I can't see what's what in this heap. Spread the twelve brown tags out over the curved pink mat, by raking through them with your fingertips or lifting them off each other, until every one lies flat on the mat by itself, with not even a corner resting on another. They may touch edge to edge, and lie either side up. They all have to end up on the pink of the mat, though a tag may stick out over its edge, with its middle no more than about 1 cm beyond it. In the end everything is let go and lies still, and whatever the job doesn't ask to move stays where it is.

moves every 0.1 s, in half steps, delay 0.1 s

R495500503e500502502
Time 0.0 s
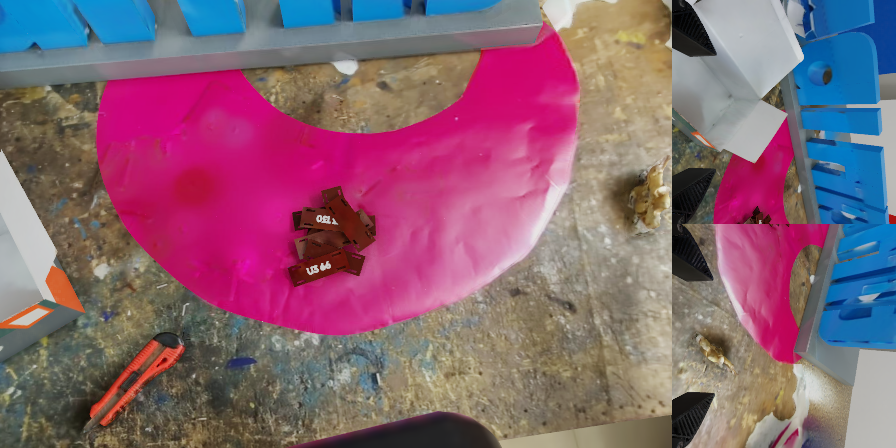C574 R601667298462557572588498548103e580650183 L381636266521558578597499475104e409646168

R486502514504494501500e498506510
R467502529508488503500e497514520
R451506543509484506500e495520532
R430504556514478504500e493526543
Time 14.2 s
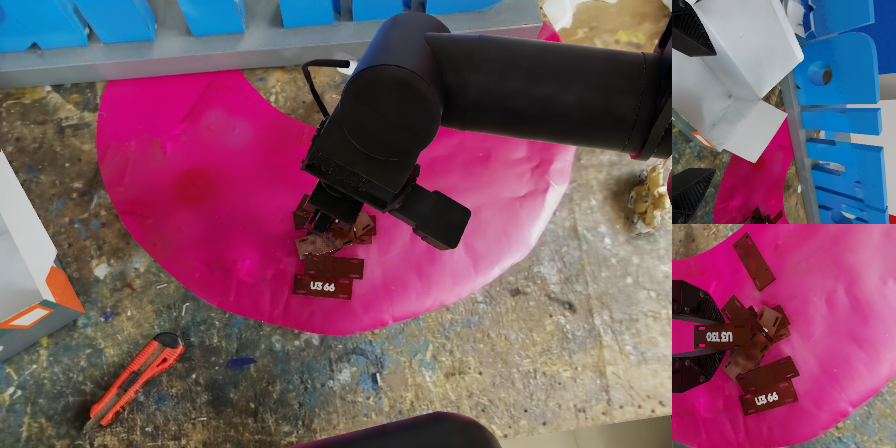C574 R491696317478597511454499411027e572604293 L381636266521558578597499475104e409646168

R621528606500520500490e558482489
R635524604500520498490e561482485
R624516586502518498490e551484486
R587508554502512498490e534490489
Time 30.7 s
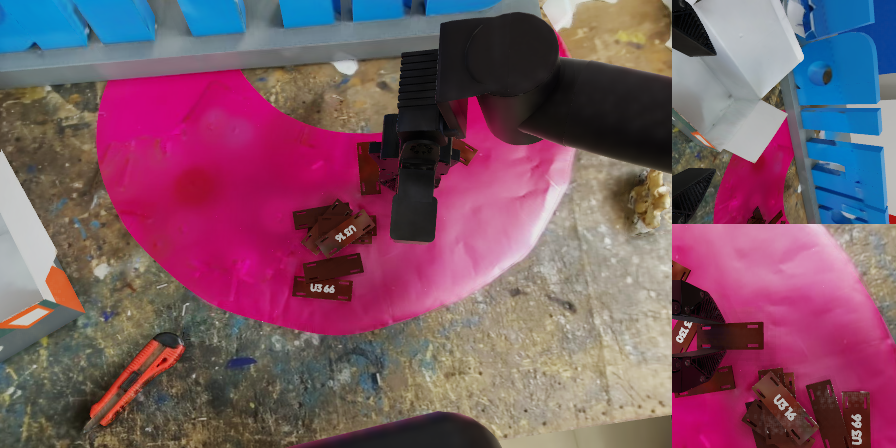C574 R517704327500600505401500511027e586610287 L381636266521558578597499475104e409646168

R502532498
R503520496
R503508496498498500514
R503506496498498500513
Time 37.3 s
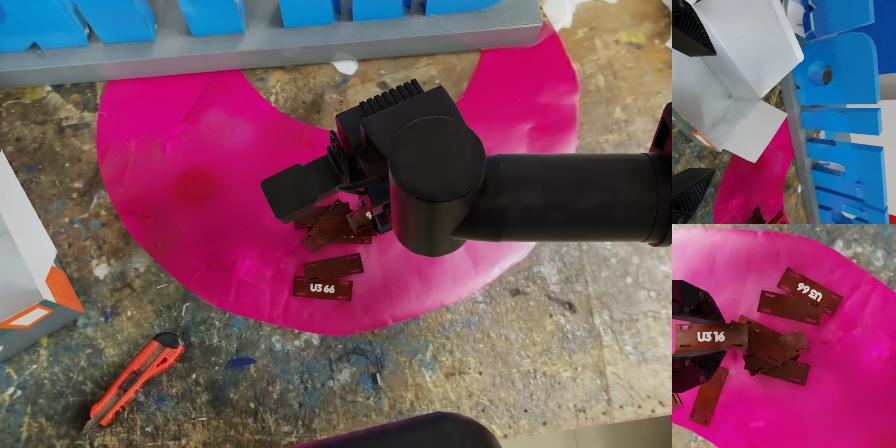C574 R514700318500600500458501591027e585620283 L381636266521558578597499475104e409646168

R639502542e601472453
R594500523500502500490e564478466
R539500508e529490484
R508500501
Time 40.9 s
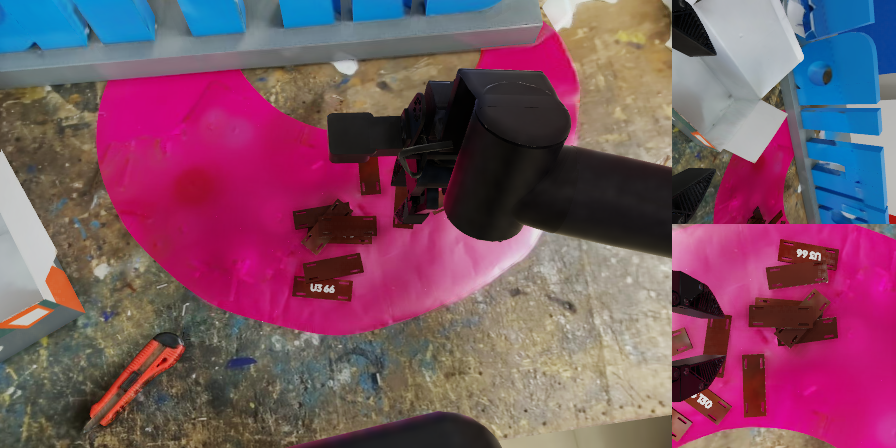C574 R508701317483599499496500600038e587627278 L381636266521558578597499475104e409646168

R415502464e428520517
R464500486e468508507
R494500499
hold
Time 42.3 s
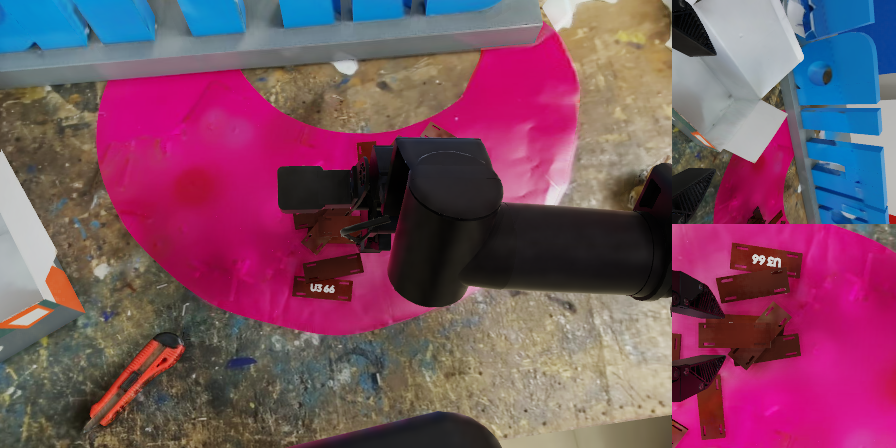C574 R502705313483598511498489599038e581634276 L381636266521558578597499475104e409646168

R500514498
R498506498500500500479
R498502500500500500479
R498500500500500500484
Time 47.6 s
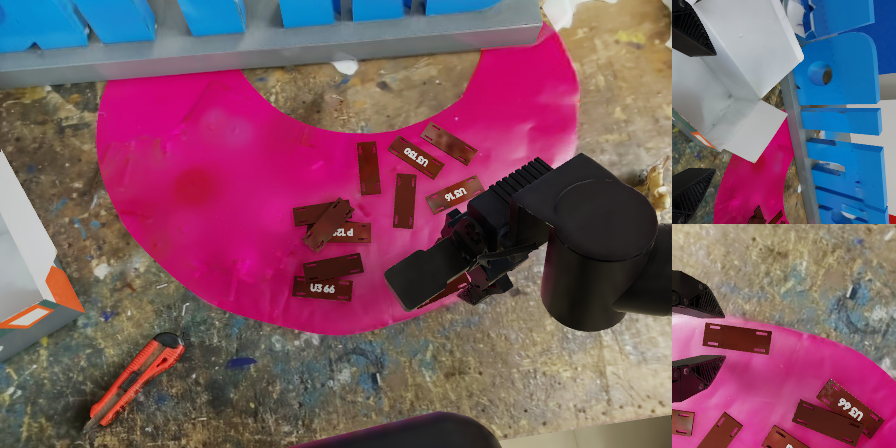C574 R530704295493600496445500584038e606615270 L381636266521558578597499475104e409646168

R404494556502480498500e416518568
R385488563505476497500e395512577
R374480565507476497500e383502573
R378472558507476495500e381494564
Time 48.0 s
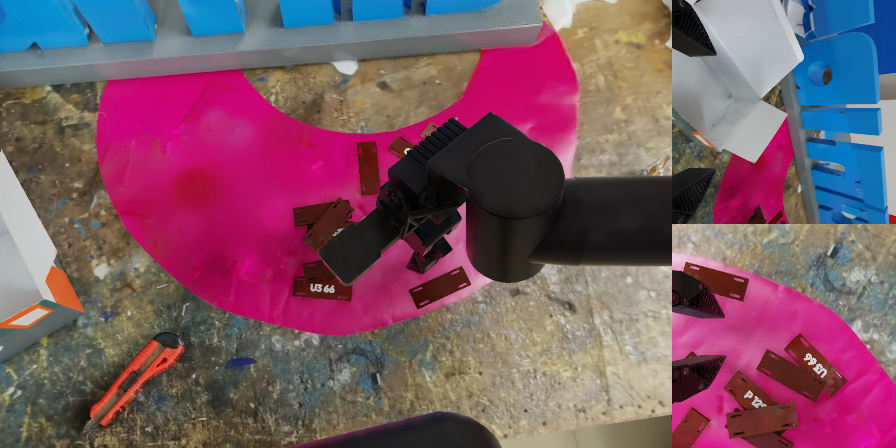C574 R509702306496600497433500574038e590617282 L381636266521558578597499475104e409646168

R389468547507478495500e389488549
R410470532507482495500e410486534
R444480520505490497500e442488519
R474492508e474494508
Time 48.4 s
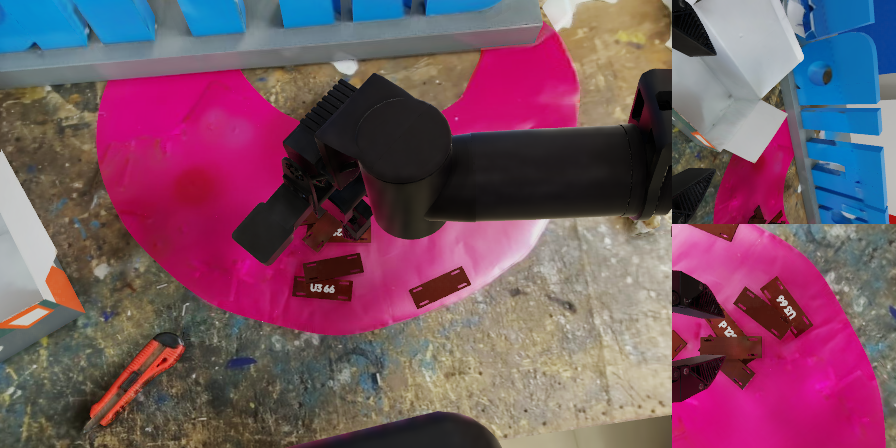C574 R491697313500600500424500565038e573616290 L381636266521558578597499475104e409646168

R495498503
hold
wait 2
R498512498502500502500
R496522497503500505500
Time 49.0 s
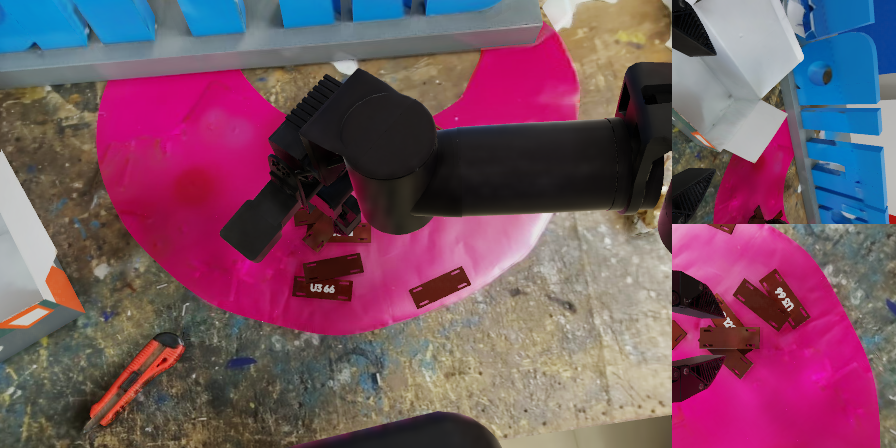C574 R490697314499600501424499565038e571616290 L381636266521558578597499475104e409646168

R499530496503500505500
R498530498505500505500
R500528498505500507500
R501528496503500507500
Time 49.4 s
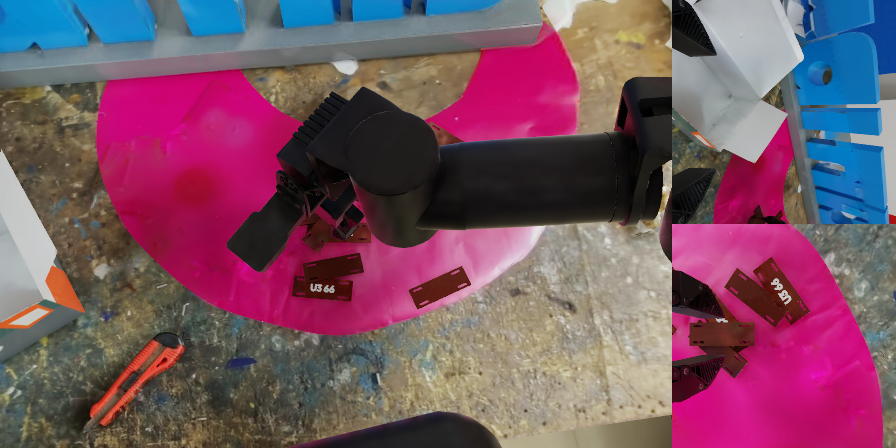C574 R489703313495600505424493565038e572618289 L381636266521558578597499475104e409646168

R502518498
R501516496
R502518502
R502516500
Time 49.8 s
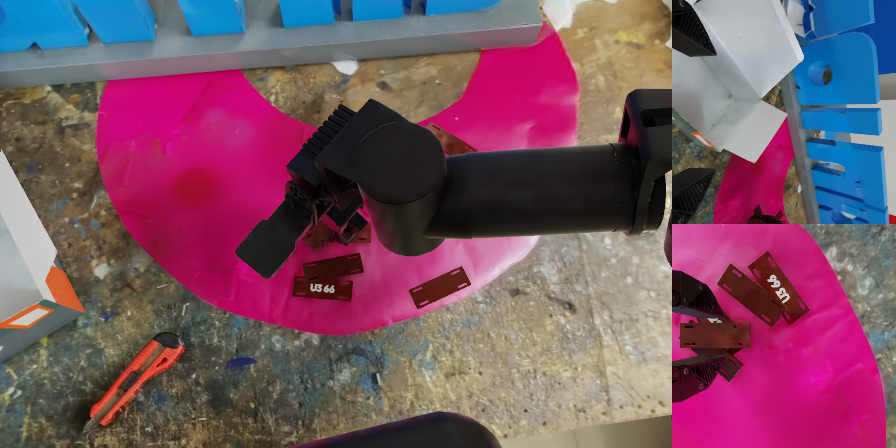C574 R490706313493600505424492565038e573620288 L381636266521558578597499475104e409646168

R498506500502500500479
R496502499502500500479
R496500497500500500484
R498502498500500500491
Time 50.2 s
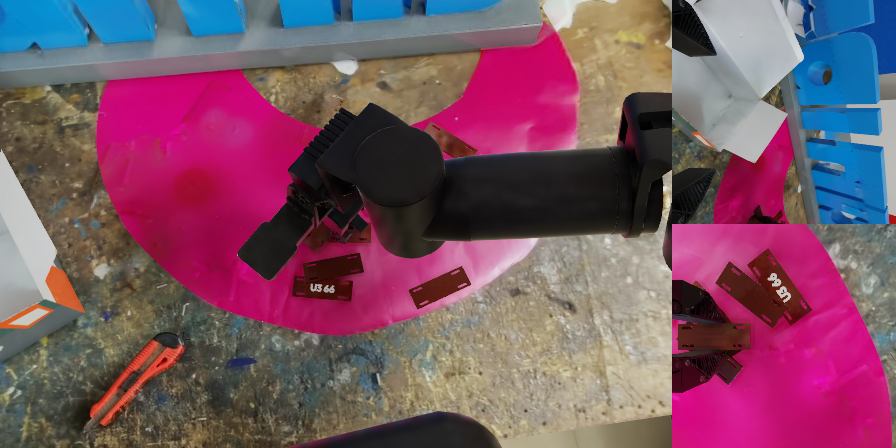C574 R490707313494600506424491565027e572620288 L381636266521558578597499475104e409646168

R500490498493500493491
R500478498488500486491
R495466505493510491490
R495464507500522498490
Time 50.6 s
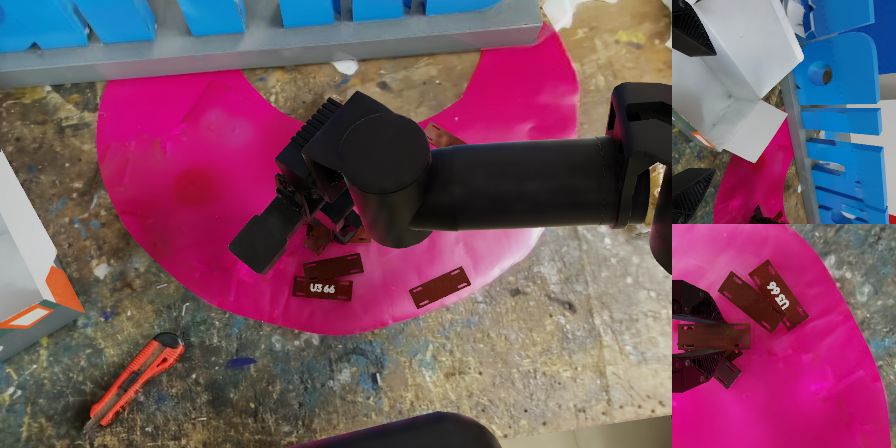C574 R491704313500600500426500567027e570619289 L381636266521558578597499475104e409646168

R496466501500514500490
R494468497
R496478501
R498490502
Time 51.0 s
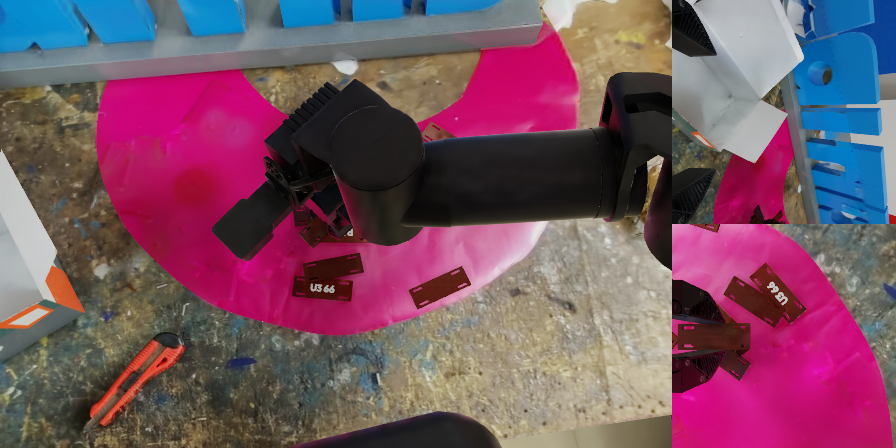C574 R490698313501600500430500571027e569617290 L381636266521558578597499475104e409646168

hold
hold
R518502503e519500497
R564512504e561498485
R618522498e608494470
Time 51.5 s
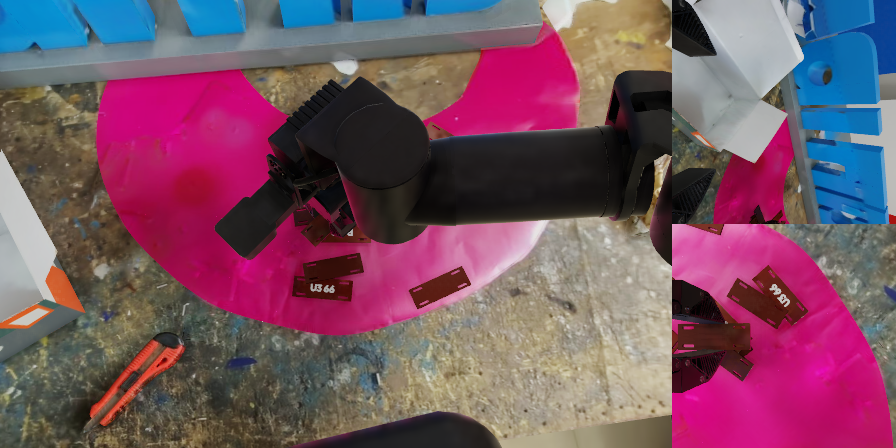C574 R495699313500600500430500571027e576616288 L381636266521558578597499475104e409646168

R654526486e635486451
R655522470e635480438
R630514462e613478437
R582506466e572484453
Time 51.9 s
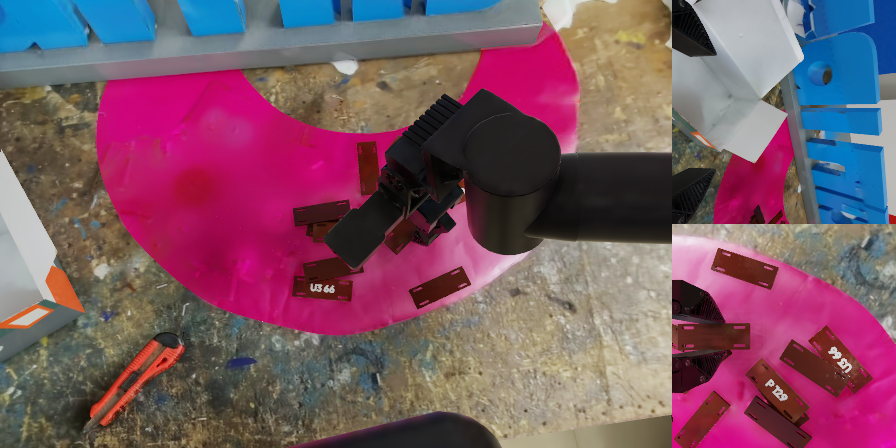C574 R524703309500600500430500572027e596614280 L381636266521558578597499475104e409646168

R535502483e532492479
R507502495
hold
hold
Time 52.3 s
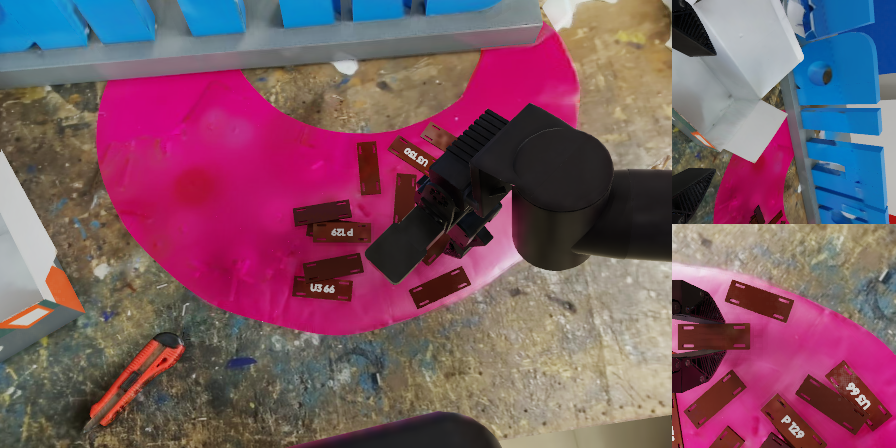C574 R528703307500600500430500572027e603613276 L381636266521558578597499475104e409646168

hold
R500512500
R500522500
R500518498
R498516498
R498520500
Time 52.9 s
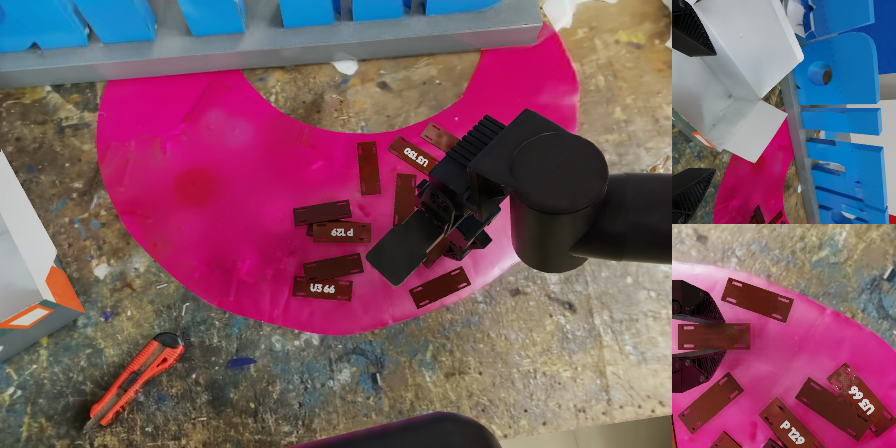C574 R528706307500600500430500572027e602614276 L381636266521558578597499475104e409646168

R498520498
R500510498500500500514
R498504500500500500513
R500490500500500500510
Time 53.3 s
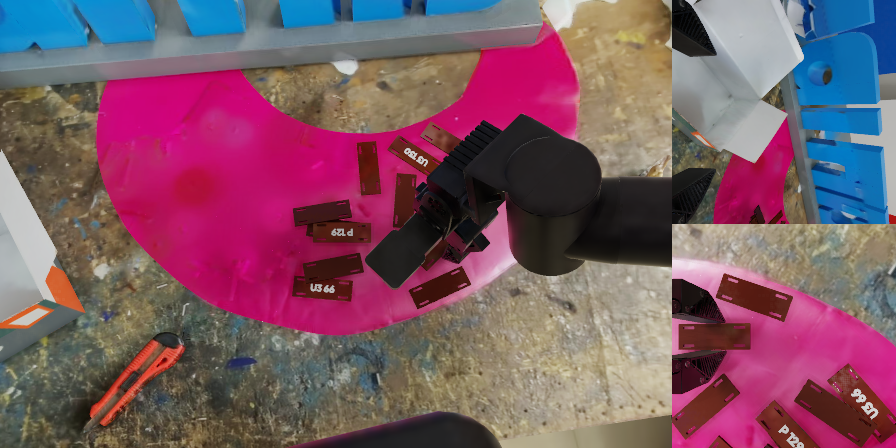C574 R528708307500600500430500572035e602614276 L381636266521558578597499475104e409646168

R500478500
R500468502499518504500
R497468504497534508500
R498482502499522506500
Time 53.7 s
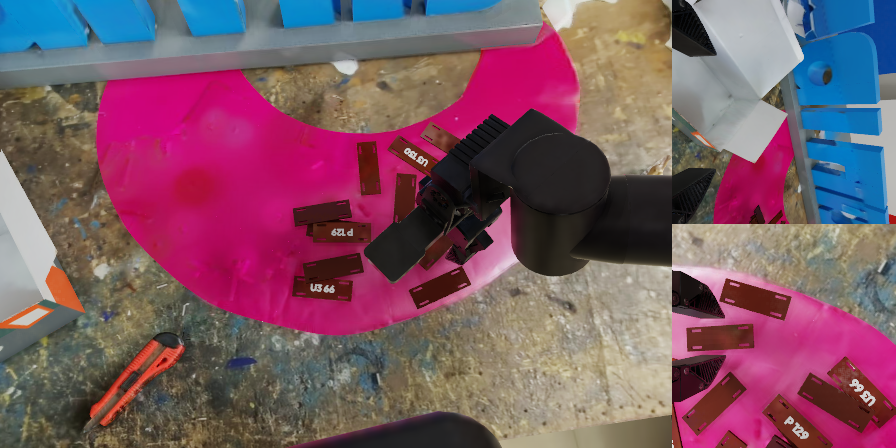C574 R528703307498600499440500580038e603614275 L381636266521558578597499475104e409646168

R498482502499522506500
R498476500497532508500
R498480502499522506500
R498492500499506504500
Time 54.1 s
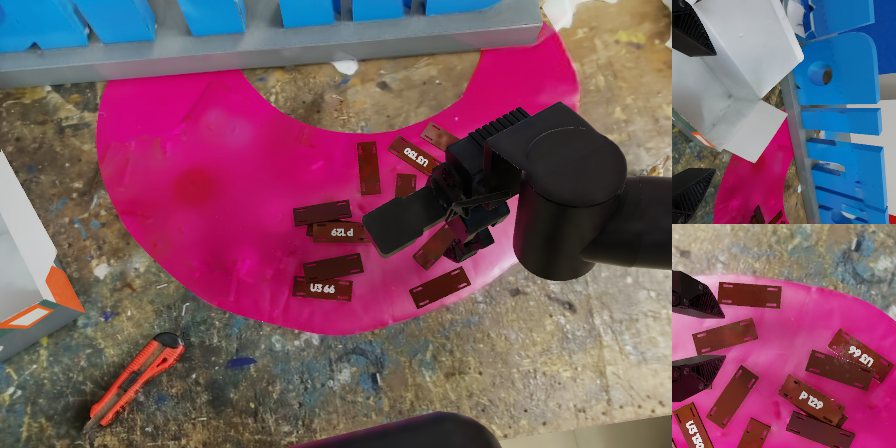C574 R528700307494600499453498588038e604614274 L381636266521558578597499475104e409646168

hold
hold
hold
hold
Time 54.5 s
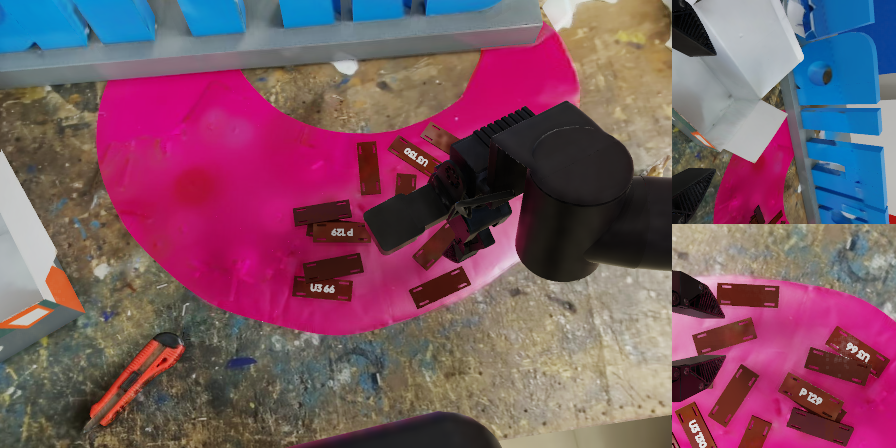C574 R528699307493600498453498589038e603615274 L381636266521558578597499475104e409646168

R491502505500502500500e491506505
R465506517502510502500e471520516
R431508526503522507500e445538528
R405510527503530509500e422552532
R392510517498534510500e407558528
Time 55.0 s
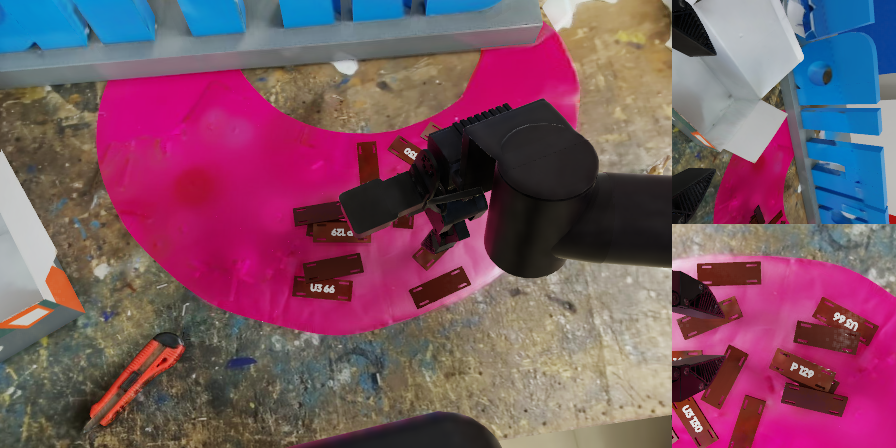C574 R517701312490599501467496594038e595620277 L381636266521558578597499475104e409646168

R388510503494534511500e402560521
R398508490490532511500e407554510
R418506483491528509500e422542504
R448504484493518505500e449526500
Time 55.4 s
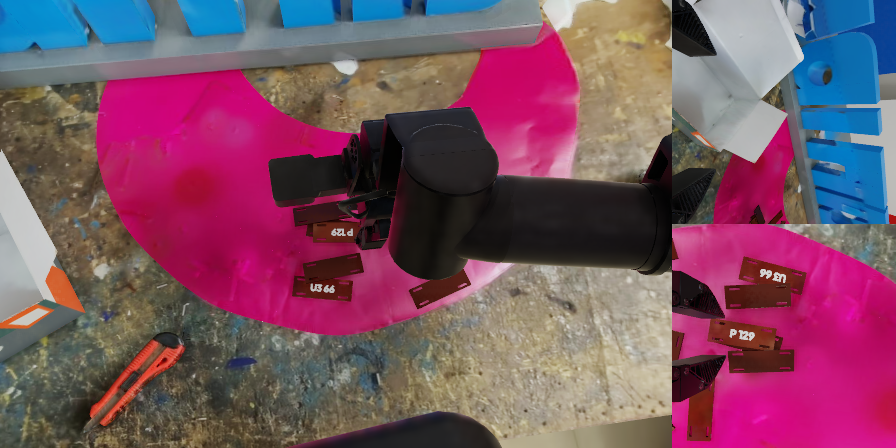C574 R498703312484599500491499600038e579630280 L381636266521558578597499475104e409646168

R477502490498506502500e478512499
R494500499
hold
hold
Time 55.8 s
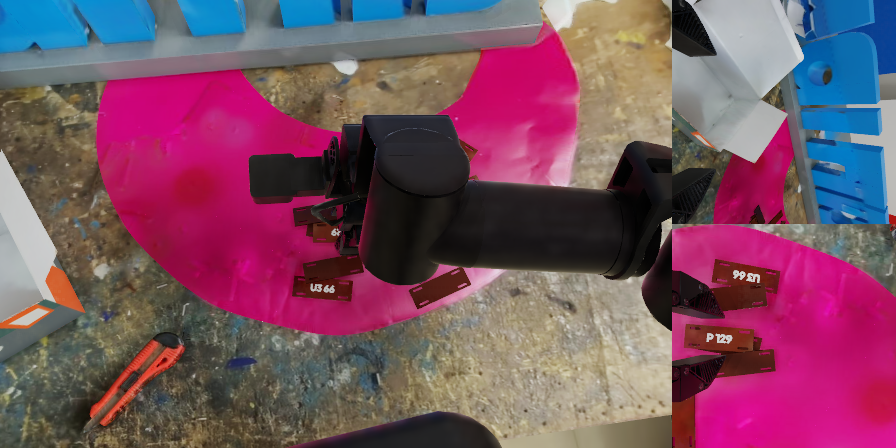C574 R495703310483599499494500600038e575633280 L381636266521558578597499475104e409646168

hold
R510506500500504500500
R520512501500508500500
R522514501500508500500
R518514501502508500500
R518516501502510500500
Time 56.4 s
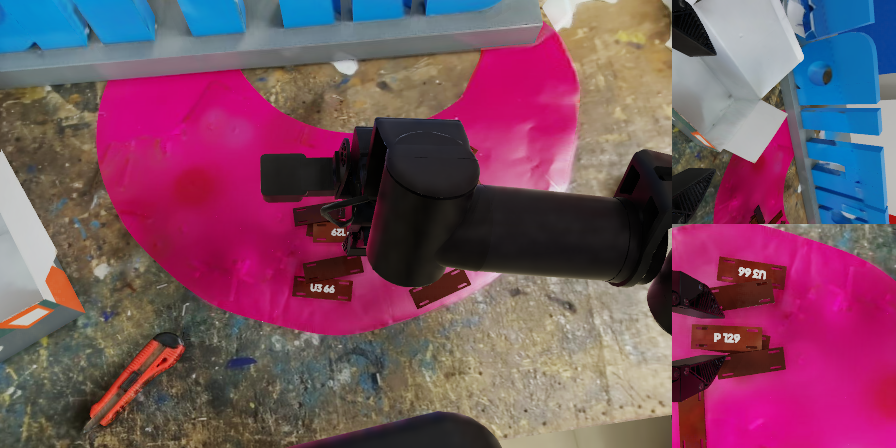C574 R499705311483599501499499600038e576634278 L381636266521558578597499475104e409646168

R511512498500506500500
R504514499
R502518502
R500514500
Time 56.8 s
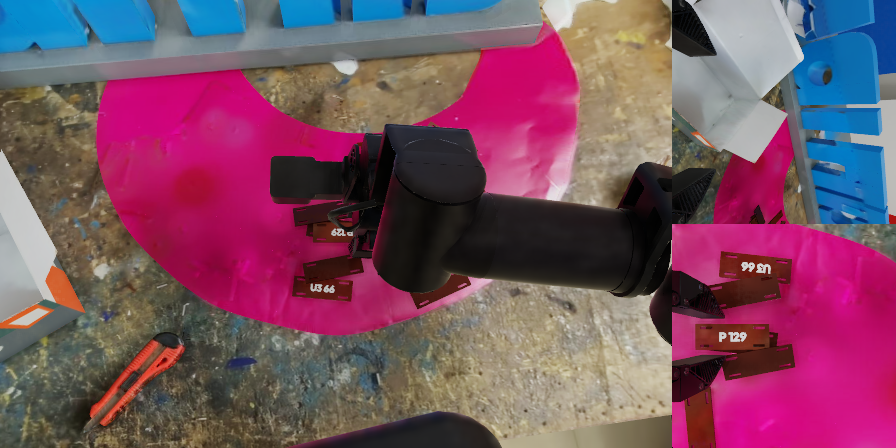C574 R500708311483599502502499600038e577636276 L381636266521558578597499475104e409646168

R500504500500500500479
R500502498500500500479
R500502498500500500483
R502504498500500500490
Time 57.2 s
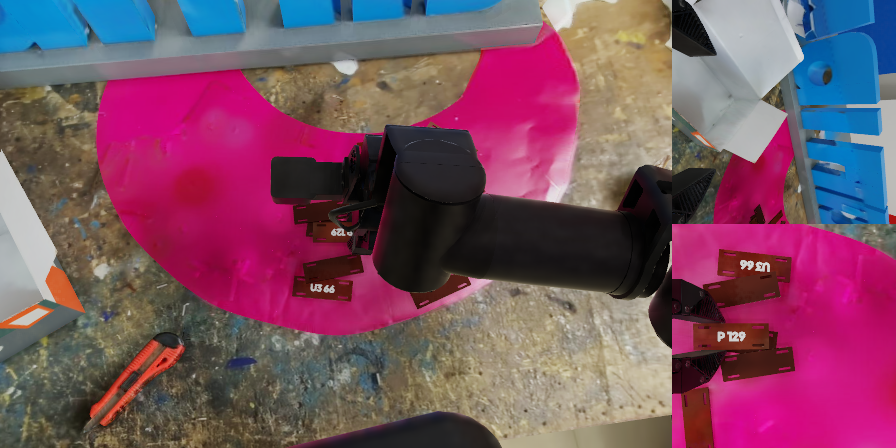C574 R500708311483598502502499600028e577636276 L381636266521558578597499475104e409646168

R502492498498500498490
R502480498496500497490
R500470500498482500490e510478514
R498468502500464500490e522468516
